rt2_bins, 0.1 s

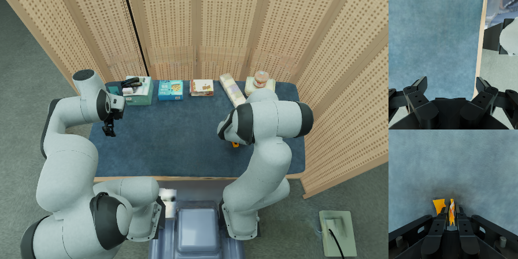R 371 -278 20, 1 1 -100, 9 -100 -1, 10. L 309 351 314, -2 1 -100, -100 -2 2, 85. Camera -187 -15 1138, 50 0 -87, -1 -100 0

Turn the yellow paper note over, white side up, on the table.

0 128 128 130 128 128 128 255 128 128 128 128 128 128 0
